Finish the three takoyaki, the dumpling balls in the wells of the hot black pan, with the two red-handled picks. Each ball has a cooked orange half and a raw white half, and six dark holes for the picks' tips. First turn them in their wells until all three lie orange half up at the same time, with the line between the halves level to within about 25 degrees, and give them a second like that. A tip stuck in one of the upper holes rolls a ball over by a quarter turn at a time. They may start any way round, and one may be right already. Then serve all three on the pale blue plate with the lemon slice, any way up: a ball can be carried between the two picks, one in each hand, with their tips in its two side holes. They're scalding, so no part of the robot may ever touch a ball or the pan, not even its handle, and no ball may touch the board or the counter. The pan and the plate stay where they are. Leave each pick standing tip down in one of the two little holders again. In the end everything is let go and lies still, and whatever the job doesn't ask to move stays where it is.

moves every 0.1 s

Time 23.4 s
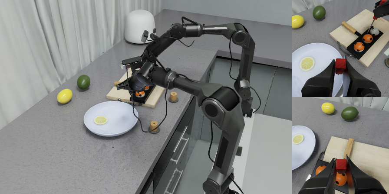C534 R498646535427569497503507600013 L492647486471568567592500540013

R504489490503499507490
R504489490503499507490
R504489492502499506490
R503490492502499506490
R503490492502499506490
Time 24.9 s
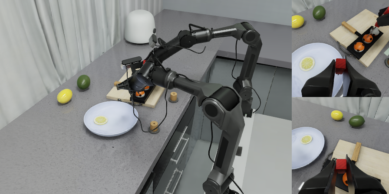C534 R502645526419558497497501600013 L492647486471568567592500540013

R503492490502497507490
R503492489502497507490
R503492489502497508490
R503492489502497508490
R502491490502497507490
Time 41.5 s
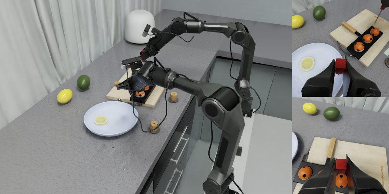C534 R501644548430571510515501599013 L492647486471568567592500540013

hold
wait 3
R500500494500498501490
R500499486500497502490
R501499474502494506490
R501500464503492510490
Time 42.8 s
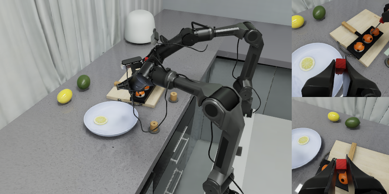C534 R503643528418558501500498600013 L492647486471568567592500540013

R499501479501494508490
R499501482500495507490
R499501488500496505490
R498502490500497504490
R498503491500497503490
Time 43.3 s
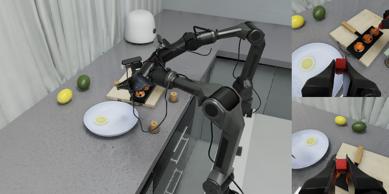C534 R504643522415552496494497600013 L492647486471568567592500540013

R498503490500497502490
R498504490500497502490
R498504490500497502490
R498504492500497502490
R497502495
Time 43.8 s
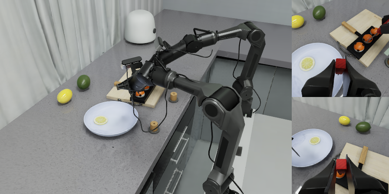C534 R505644519414551493491497600013 L492647486471568567592500540013

R497501497
R497501498
R497501498
R497501498
R498502498
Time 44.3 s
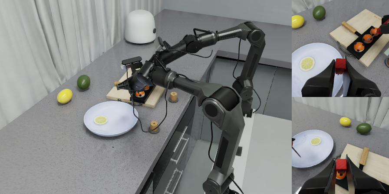C534 R504644518414550493490497599013 L492647486471568567592500540013

R498503499
R499502499
R499502500
R499502500
R499502500
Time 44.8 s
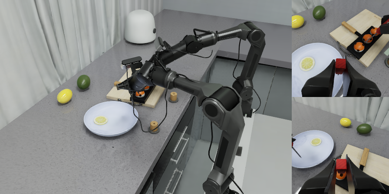C534 R504644518413550492489497599013 L492647486471568567592500540013

R499502500
hold
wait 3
R499503500500500499490
R499506500
R499507500500500498490
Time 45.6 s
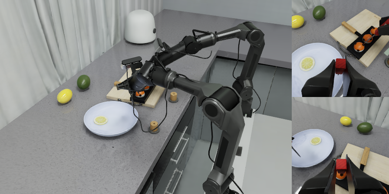C534 R504645518414551492489497599013 L492647486471568567592500540013

R499507500
R499507500501500498490
R499507500
R499508500501501498490
R500505500
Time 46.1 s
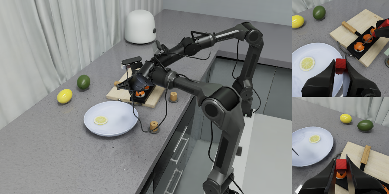C534 R503648518415552493490497599013 L492647486471568567592500540013

R501503501
R501502501
R501501501
R502501499500499499490
R503501497
R503502495
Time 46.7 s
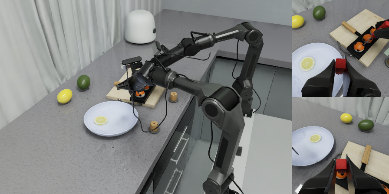C534 R503648517415553492489497599013 L492647486471568567592500540013

R503502495500499499490
R502503495
R502503496500499499490
R502503496
R502503495500498499490
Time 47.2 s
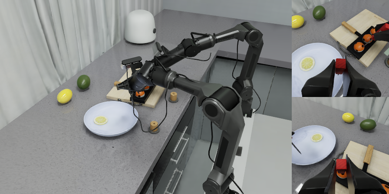C534 R503649516416553491488496599013 L492647486471568567592500540013

R502502497
R501502499
R501502499
hold
R500501500
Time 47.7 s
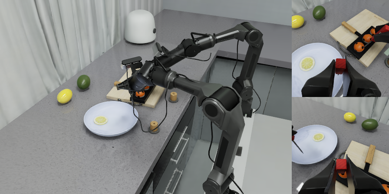C534 R504649515416553490486497599013 L492647486471568567592500540013

R500501502500501499490
R502498502
R503495503500501501490
R504494502
R506491501
R506488500499500502490
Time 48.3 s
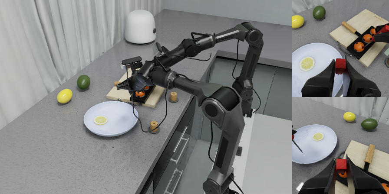C534 R504649515416553490487497599013 L492647486471568567592500540013

R506487501499500503490
R506486501500500503490
R505486501500500503490
R504485501500500504490
R504488501500500503490
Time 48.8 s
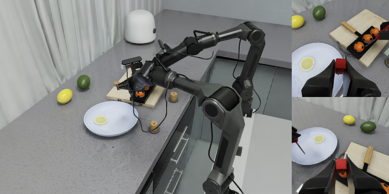C534 R505646515415551490487497599013 L492647486471568567592500540013

R503490501
R502492501
R502494501
R502494501
R502493501
R501495501
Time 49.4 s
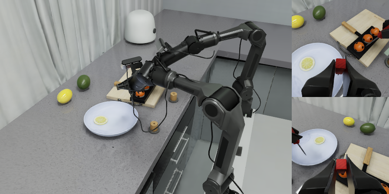C534 R506644515414550490487497599013 L492647486471568567592500540013

R501497500
hold
hold
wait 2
R499497507499503501490 L501494504502499499490
R499494513497505501490 L502488509504498499490
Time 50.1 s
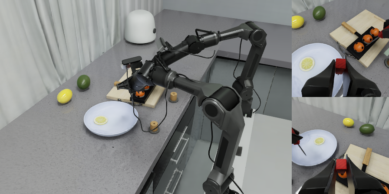C534 R506643515414549490487497599013 L492647486471568568592500540013

R498494517492508500490 L500487510506492496490
R498495520488511499490 L496491509507487492490
R497497520484513498490 L492495507508483489490
R497498520482514497490 L489497506508481488490
R498498520481515497490 L488499506508481488490
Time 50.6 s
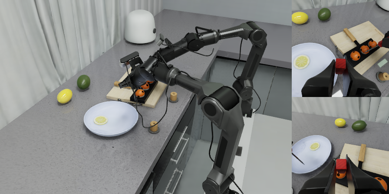C534 R505642522413549496503513599013 L492643490467566568582484556013

R498500519481515497490 L488500505509481489490
R499502519481515497490 L488501505509481489490
R499503520481515497490 L488501504509481489490
R499505520481515496490 L489503503509481489490
R499505519481515496490 L490503503510481489490
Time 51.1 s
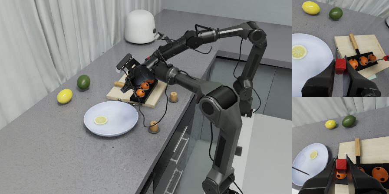C534 R505642529415552501523537590013 L490643492461565565560464572013

R500506518481515496490 L491503503510481490490
R500508517481515496490 L491506502510482489490
R500511517481515496490 L492508501510482489490
R501512517481515496490 L493508501510483489490
R501513516481515496490 L494508502510483490490
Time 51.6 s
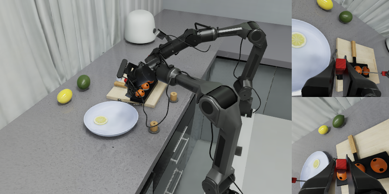C534 R506643535416555505541557571013 L489645493457564563531445578013

R502516515481515495490 L495508502511483490490
R502519514481515494490 L495510502511483490490
R503521513481515494490 L496510503511484490490
R504523512482515493490 L497511503511484490490
R504524511482515493490 L498513503511485490490
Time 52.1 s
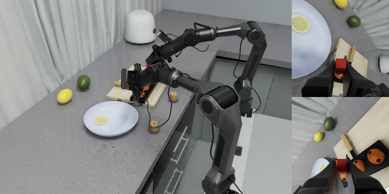C534 R507646539420559508556570545013 L489649494453564561500431572013

R504525510483514493490 L498516503510486490490
R504524508485513493490 L498517504508488491490
R503521506488510493490 L498514504506491494490
R502520504492507494490 L497512504503495498490
R501519503495504494490 L497510504501498500490
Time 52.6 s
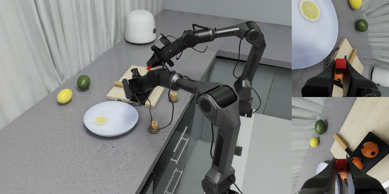C534 R508650541423564508564573525013 L489654495453565560479426564013

R500519502497502495490 L496510504
R499519501498501494490 L497510504498501502490
R499519501498501494490 L497510504498501502490
R499518501498501495490 L497509504498501502490
R500514501498501496490 L497506503
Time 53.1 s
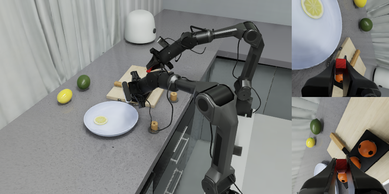C534 R507653540425566508566572522013 L489658497454567558476427565013

R501512501499501496490 L497503502499501503490
R501511501499501496490 L497500502499501503490
R501511501499501496490 L497499501499502504490
R501511501500500496490 L497499501499502504490
R501510501500500496490 L496499501499501504490
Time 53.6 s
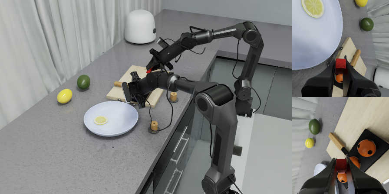C534 R507654540426567508567571521013 L489659497454567558477427565013

R501508501 L497499501499501503490
R501505501 L498499501
hold
hold
hold
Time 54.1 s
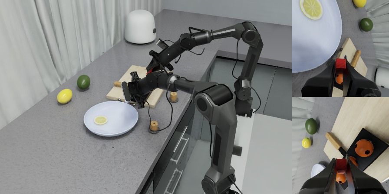C534 R508656540428569508569570521013 L489659497453567558479428566013

hold
R499502501 L500502502
R499504501 L500505503
R499506501500500499490 L500507503499501499490
R499506501 L500508502
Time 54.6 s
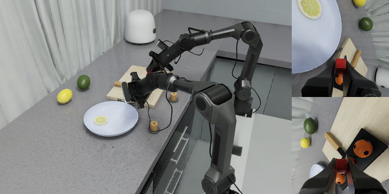C534 R508657541429570508570569521013 L488660498453567558480428566013

R498505500 L501507502
R498504499500500499490 L501505502
R498502499 L501503502
R498500499
R499498499
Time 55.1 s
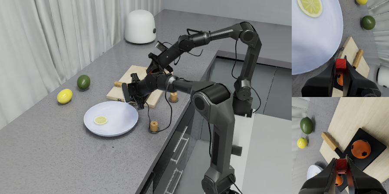C534 R507659541430571508571567521013 L489662499454567558480428567013

R499497499
R499497499
R499497499
R499498499
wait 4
R499500497 L501500502
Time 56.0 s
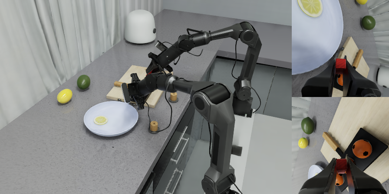C534 R507659540430571508570568521013 L489662499454567558479428567013

R498500494500499500490 L502499505499501499490
R497500494 L502499506
R497502495500498500490 L501500505
R498503496 L501502503499501500490
R498503497 L501502502
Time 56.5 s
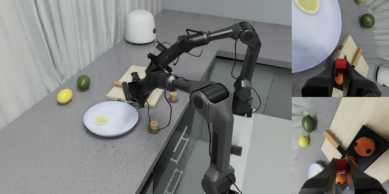C534 R506659539430571507570568522013 L489662501455567559480428567013

R499502498
R499502499
hold
hold
hold
hold
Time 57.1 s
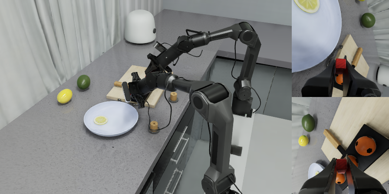C534 R506659538429570507570568522013 L489662501455567559480428567013

hold
hold
hold
hold
hold
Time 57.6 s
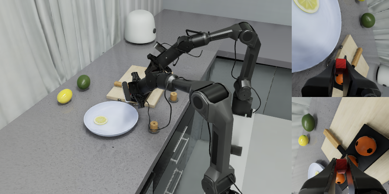C534 R506659538429570506570568523013 L489662501455567559480428567013

hold
R499501499500500499490 L500500502
R498502497 L500499503
R498500497 L500498503501501500490
R499497498 L500497501
R500490499500500502490 L500493499501500501490
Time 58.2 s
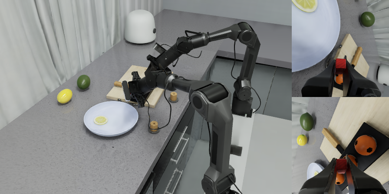C534 R506661538430571506570567522013 L490661502455567559481429567013

R500485499500499503490 L499488498503500502490
R499480496500499505490 L498483494504499502490
R498475493500498506490 L497480491504498503490
R494475488500497506490 L494483485503496502490
R491477484500496506490 L491488481502495501490
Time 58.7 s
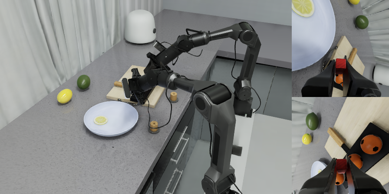C534 R504656536427568505567570524013 L489656500453564560482426565013

R486481477500495505490 L488495473501494500490
R482485473500494504490 L486500468500493500490
R477488468499493504490 L484502463500491500490
R475490466499492503490 L483502461500491499490
R483491476500495503490 L488500472501493500490
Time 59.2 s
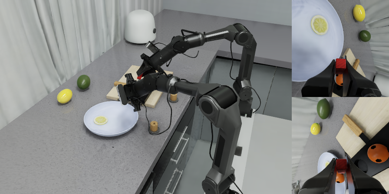C534 R496653524424565497561573530013 L482656487447565554474427563013

R483490475500495503490 L488500471500493500490
R480489471499494504490 L487501468500492500490
R483488477499496504490 L489501474500493500490
R483488474499495504490 L488502471500492500490
R480486470499494505490 L487503467500491499490
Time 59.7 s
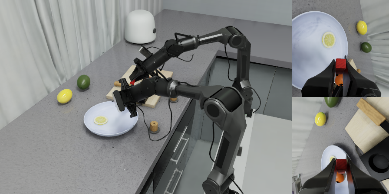C534 R488653515423564491558574534013 L478655476442565549469427561013

R485485477499496505490 L490503474500493499490
R484484474499495505490 L489503471500493500490
R481483469498495506490 L487504466500491500490
R485482476499496506490 L490504473500493499490
R486483475498496505490 L489503473500493499490
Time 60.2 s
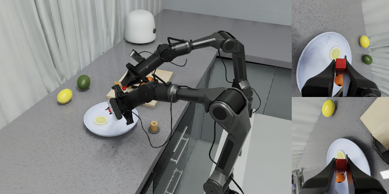C534 R481654504422561485553576538013 L472655464437565542462427557013

R484482473498496506490 L488504471500492500490
R483484473498496506490 L489508471500492499490
R486487475498496505490 L490512473499492498490
R489492480499497504490 L490515479499494497490
R490495484499498503490 L491518484498495496490
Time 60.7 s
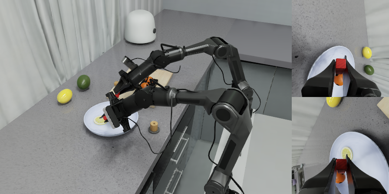C534 R474658495422560481550577540013 L468657455434567535456428554013

R493498488499498502490 L493524489498496495490
R495499491499499501490 L494529493497497494490
R497494495 L496528496497498494490
R498488496499500503490 L496524497498499495490
R499482497499500503490 L497518497498499496490
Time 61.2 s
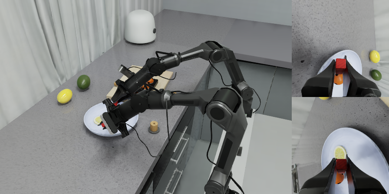C534 R472666493425564481553574541013 L467664453437571531451433555013

R500479498498500504490 L498514498499499497490
R501477499499500504490 L499510497
R501477500499500504490 L499508496
R502477502499501504490 L499508494
R502477504499501504490 L499507492500498499490
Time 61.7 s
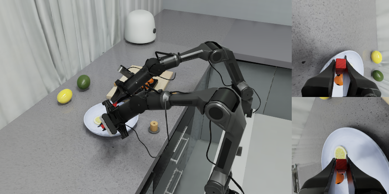C534 R471666492425564481553574541013 L466665453438572531450433556013

R503477506499501504490 L500506490
R504476509499502504490 L500505488500497499490
R505476512499502503490 L501505487500497499490
R505474514499503504490 L501505486500496499490
R505472516499503504490 L502501485500496500490
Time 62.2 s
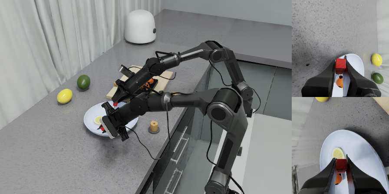C534 R472667495426565482554574540013 L466665450437572529449433554013

R505469515499503505490 L502497485501496501490
R505464514499503506490 L502491486501497503490
R506461513499502506490 L502489487501497503490
R506459511498502507490 L503485489502498504490
R506458510499502507490 L503484490502498504490
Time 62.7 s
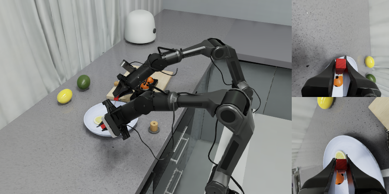C534 R473662498424563484553575539013 L467658446432567529451429550013

R506465507499501506490 L502492492501499503490
R505470505499501505490 L501500495
R504474505499501505490 L500506496
R504476505499501504490 L499507497
R503476505499501504490 L499506497
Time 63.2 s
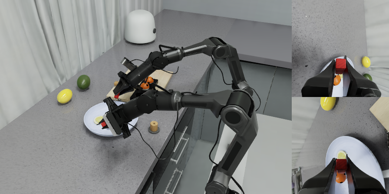C534 R473660499423562484552576538013 L467655444430566529452427549013

R503475504499501505490 L499506498
R503479503499501504490 L499505499
R502487502 L499503499
R500495502 L499502500
hold
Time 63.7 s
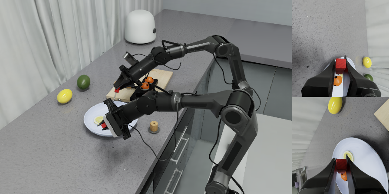C534 R474653500420558484550578537013 L467656444430566529452428550013

hold
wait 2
R506499507501501499490 L503495507501502500490
R511497514501502499490 L506489515502504502490
R519496525501504499490 L509484527502508502490
R524494531500506499490 L511481537501510502490
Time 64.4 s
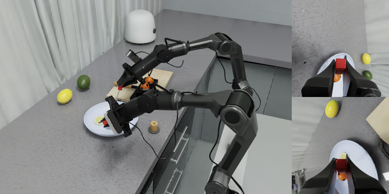C534 R477653504421560486552577537013 L469656447431565532454427550013

R524495530500506499490 L510480537501510501490
R524495530500506500490 L511487538500511499490
R524497531500506500490 L511494539499511497490
R525500533500507500490 L513496543498512497490
R516501522500505500490 L510497530499509497490
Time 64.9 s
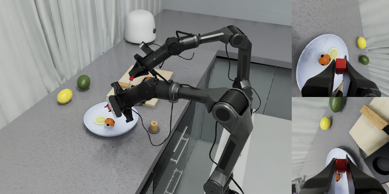C534 R490649518420560494556577531013 L473651465438565543462427557013

R516503522501505500490 L510495530499509498490
R519505525501506499490 L511494534499510498490
R524507531501507499490 L514493542499512498490
R525507533500508499490 L515492544499512498490
R525508533500508499490 L516492544500512498490
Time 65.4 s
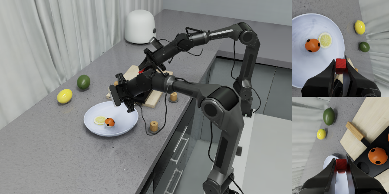C534 R500648530420560503558577526013 L477651480446568550469428563013

R525509532500508499490 L516491544500512498490
R516509521501505499490 L513492530500509498490
R516510521501505499490 L513491530500509499490
R518511524500507499490 L515489533501509499490
R523512530500509499490 L517487540501511499490
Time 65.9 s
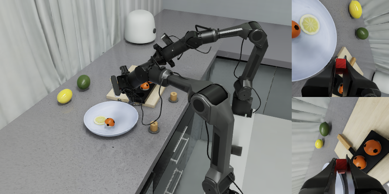C534 R510647541420559511560578520013 L480650495455569556475429566013

R515512522500506499490 L515488529501509499490
R515512521500506499490 L515489529501509499490
R516513522501506499490 L516488530501509500490
R517514523500507498490 L517487532502509500490
R509514515500504498490 L515487521502506500490
